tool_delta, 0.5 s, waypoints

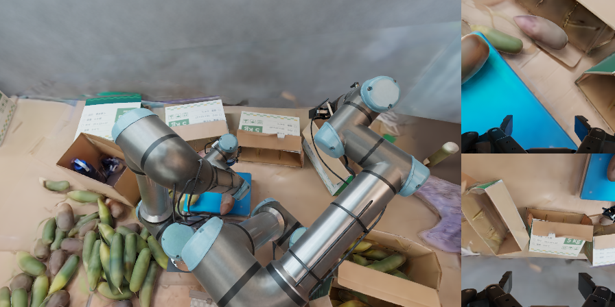R 320 643 525, 1 86 50, -100 0 2, 88. L -19 1089 572, -2 98 17, 71 -11 70, 84. Camera 1272, -1 86 51, 100 1 0

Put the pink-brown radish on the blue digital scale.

R500500500500500500501 L650510607475519401499
